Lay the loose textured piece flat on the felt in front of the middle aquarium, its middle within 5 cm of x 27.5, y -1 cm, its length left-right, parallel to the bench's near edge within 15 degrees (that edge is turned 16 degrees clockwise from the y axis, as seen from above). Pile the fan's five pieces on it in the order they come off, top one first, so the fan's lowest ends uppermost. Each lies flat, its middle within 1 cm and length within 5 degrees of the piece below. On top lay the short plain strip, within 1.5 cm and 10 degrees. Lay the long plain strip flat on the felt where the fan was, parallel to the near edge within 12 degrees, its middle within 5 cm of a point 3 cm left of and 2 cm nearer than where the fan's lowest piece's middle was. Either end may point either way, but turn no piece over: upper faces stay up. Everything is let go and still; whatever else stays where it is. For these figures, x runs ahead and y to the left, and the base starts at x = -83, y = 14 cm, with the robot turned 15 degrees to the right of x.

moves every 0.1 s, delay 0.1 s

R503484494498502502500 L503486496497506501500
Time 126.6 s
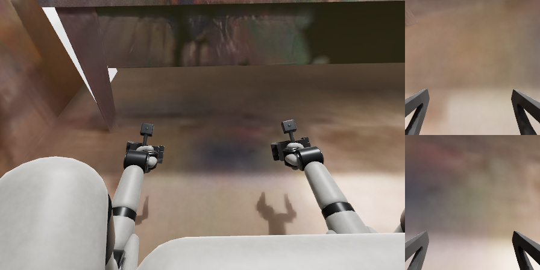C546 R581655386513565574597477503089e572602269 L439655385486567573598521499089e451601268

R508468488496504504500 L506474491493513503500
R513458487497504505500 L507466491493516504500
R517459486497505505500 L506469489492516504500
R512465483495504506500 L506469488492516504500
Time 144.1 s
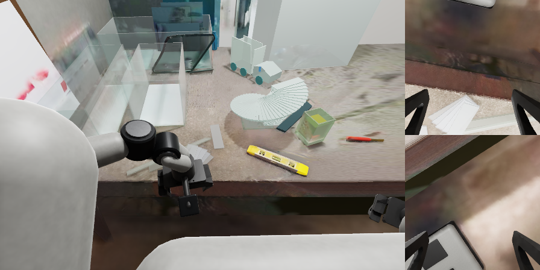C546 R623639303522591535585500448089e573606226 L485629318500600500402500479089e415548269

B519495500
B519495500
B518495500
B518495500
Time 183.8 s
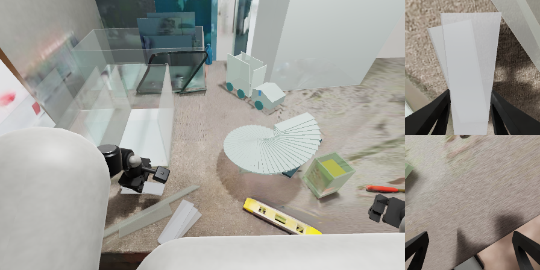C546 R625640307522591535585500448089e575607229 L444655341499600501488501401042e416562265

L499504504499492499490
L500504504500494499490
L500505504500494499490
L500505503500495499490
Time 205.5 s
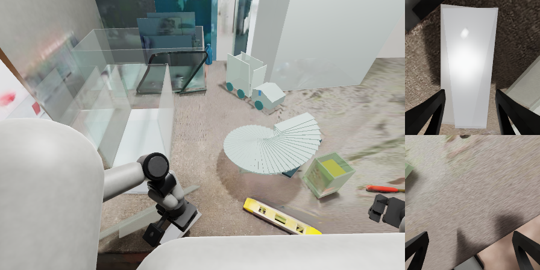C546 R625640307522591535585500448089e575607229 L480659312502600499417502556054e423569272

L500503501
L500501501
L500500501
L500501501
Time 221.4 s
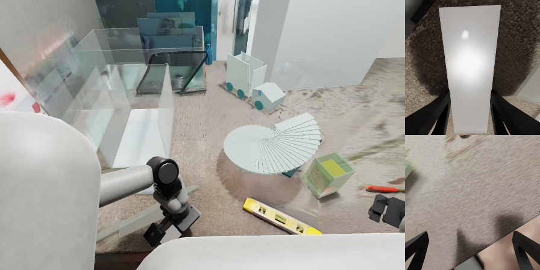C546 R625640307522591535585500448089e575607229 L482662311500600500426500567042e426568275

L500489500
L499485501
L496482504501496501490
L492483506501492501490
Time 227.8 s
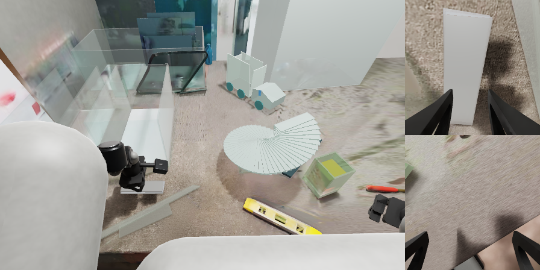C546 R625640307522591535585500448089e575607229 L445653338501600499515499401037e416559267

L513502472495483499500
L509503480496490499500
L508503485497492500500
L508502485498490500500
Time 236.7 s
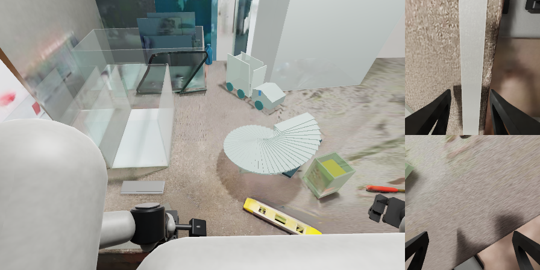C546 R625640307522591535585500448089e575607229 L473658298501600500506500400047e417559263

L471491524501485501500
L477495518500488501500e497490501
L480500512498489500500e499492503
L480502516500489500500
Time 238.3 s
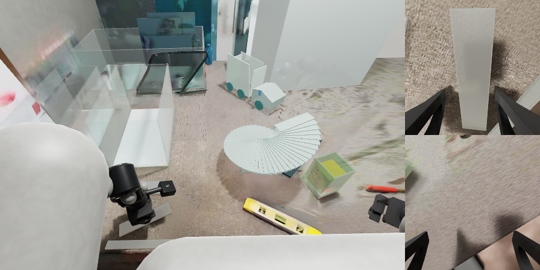C546 R625640307522591535585500448089e575607229 L452657316500600501543501410053e414556263

L502502500
hold
hold
hold
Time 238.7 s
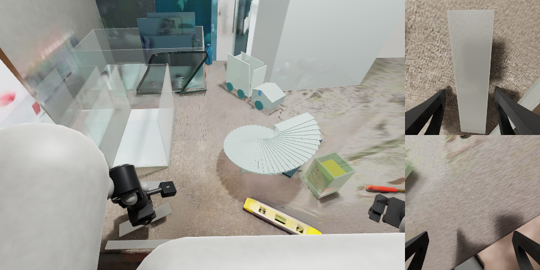C546 R625640307522591535585500448089e575607229 L453658316500600501543500410053e415557263

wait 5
L500502500500499501500
L501505499
L501504499
L499505499
L498506500
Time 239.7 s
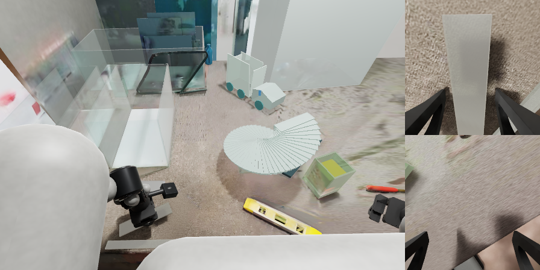C546 R625640307522591535585500448089e575607229 L454660316501600500544500410053e415558264

L499504499
L500501500
L500501501
hold
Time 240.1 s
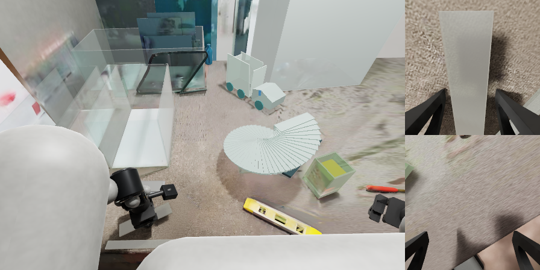C546 R625640307522591535585500448089e575607229 L453661315500600499544499410053e416559264

L500501501
L500501501
L500502501
L499502501
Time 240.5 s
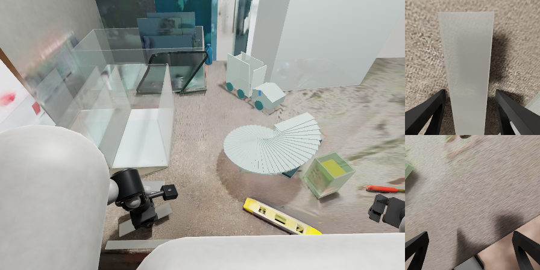C546 R625640307522591535585500448089e575607229 L453662315500600499544499410053e416560264

L500500500
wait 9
L500500500500500500470
L500500500500500500470
L500500499500500500483
L500500499500500500487
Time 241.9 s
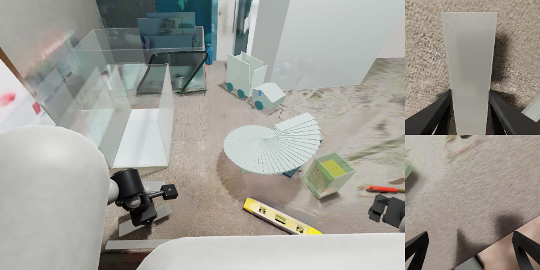C546 R625640307522591535585500448089e575607229 L453662316500600500544500410038e416560264

L500500499500500500487
L500500499500500500487
L500496500
L500493500
L500489500
L499484501
L495480509500503501490
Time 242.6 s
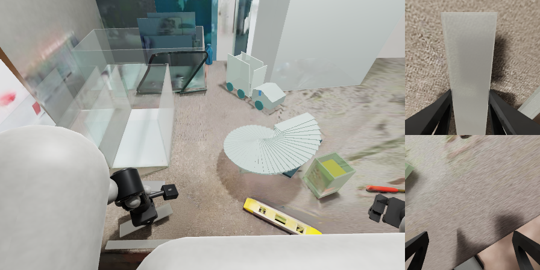C546 R625640307522591535585500448089e575607229 L454660315501600500544499410038e415558264

L493479516500506501490
L491482527501511501490
L489485533501514501490
L486490536501515501490
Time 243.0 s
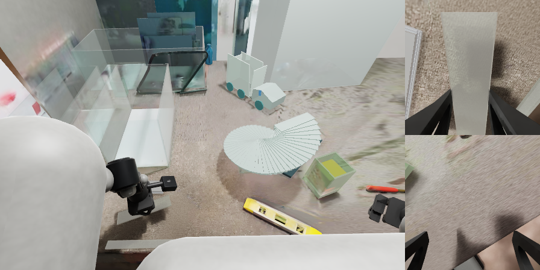C546 R625640307522591535585500448089e575607229 L452654322500600499533499406038e415554266

L492493536502515500490
L495496521501509500490
L497498517500507500490
L496499519500509500490
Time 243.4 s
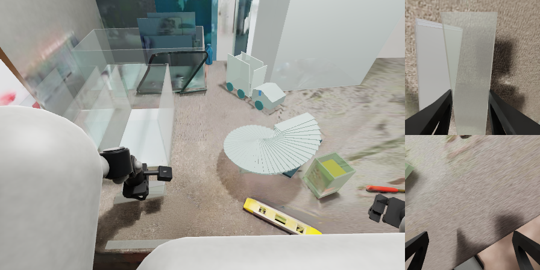C546 R625640307522591535585500448089e575607229 L448653332500600500517500401038e416552269

L494497522501509501490
L496495518501506500490
L497496516501504500490
L497499512501504500490
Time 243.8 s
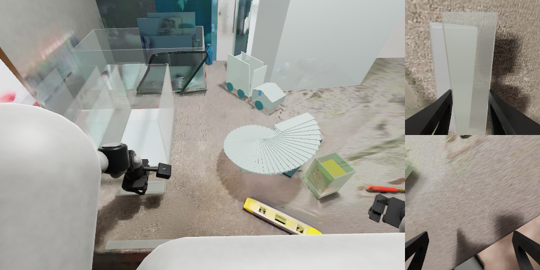C546 R625640307522591535585500448089e575607229 L446654338500600500506500400038e417553271

L498499511501504500490
L498499510500503501490
L498498509
L499498507
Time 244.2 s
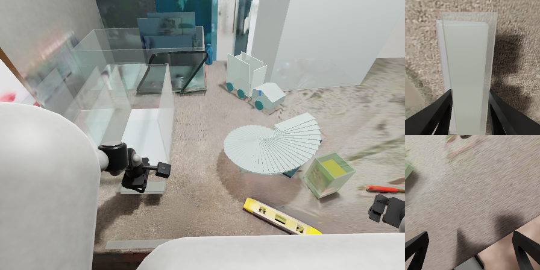C546 R625640307522591535585500448089e575607229 L445656340500600500502500400038e418554273

L499499506
L499500505
L499499504
L500498503
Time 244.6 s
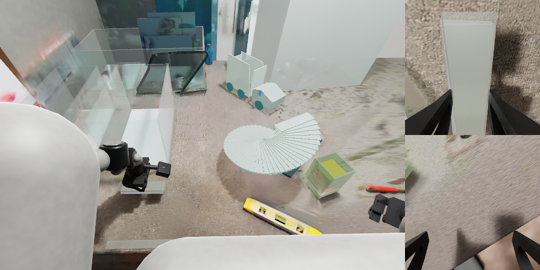C546 R625640307522591535585500448089e575607229 L445656341500600500502500400038e419555273

L499498502
L499498502
L499498503
L499498502
L499498502
L500498501
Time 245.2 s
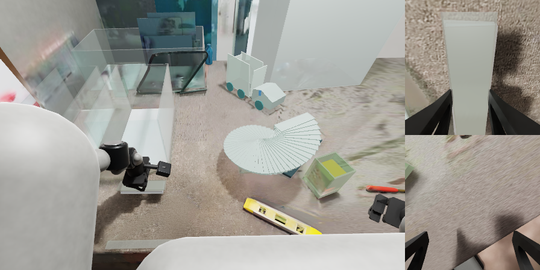C546 R625640307522591535585500448089e575607229 L445657342500600500502500400038e419555273

L500498501
L499498501
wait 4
L500499500500501500519
L500500500500501500519
L500500500500500499514
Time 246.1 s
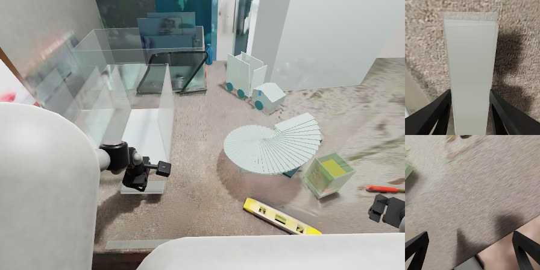C546 R625640307522591535585500448089e575607229 L445656342500600501501501400047e419555273

hold
hold
hold
hold
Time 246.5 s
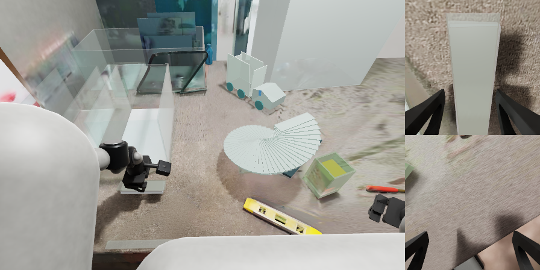C546 R625640307522591535585500448089e575607229 L445656343500600501501501400055e419555273

L500496499
L500491499
L499480496
L500470494
L498465486
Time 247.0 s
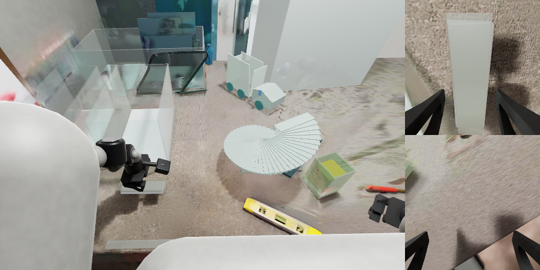C546 R625640307522591535585500448089e575607229 L446651341501600501501501400055e417551272

L496465479
L496472476
L495479477
L496489487
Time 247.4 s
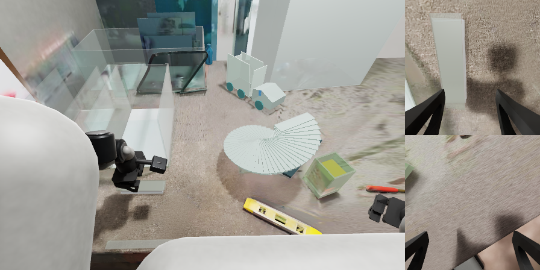C546 R625640307522591535585500448089e575607229 L445638332501600500501500400055e414540266

L498496496
L500498501
L501499502
hold
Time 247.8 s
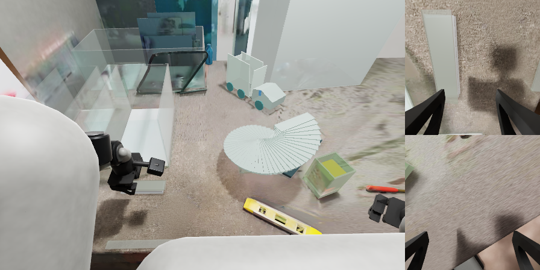C546 R625640307522591535585500448089e575607229 L445638331500600500501500400055e413537264

hold
hold
hold
hold
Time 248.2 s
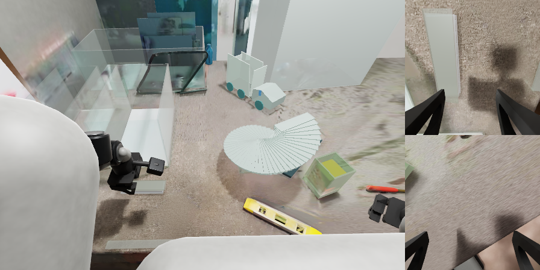C546 R625640307522591535585500448089e575607229 L445637331500600500501500400055e413537264

hold
hold
hold
hold
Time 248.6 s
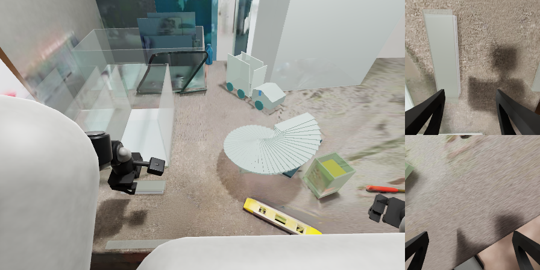C546 R625640307522591535585500448089e575607229 L445638331500600500501500400055e413537264

hold
hold
hold
hold
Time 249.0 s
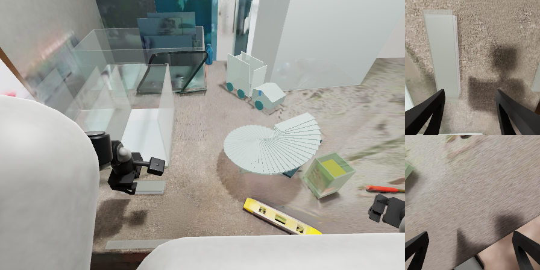C546 R625640307522591535585500448089e575607229 L445638331500600500501500400055e413537264

done
